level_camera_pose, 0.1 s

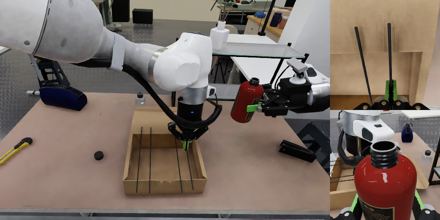R 279 334 476, -97 24 8, 9 0 100, 70. L 90 463 394, 1 98 -19, 100 0 3, 2. Camera 554, 3 62 78, 100 -4 0
R570583369403524508509500600070 L522616348501598481600500503002

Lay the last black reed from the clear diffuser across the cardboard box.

R570583369403524508509500600029 L523616349501598481600500503000
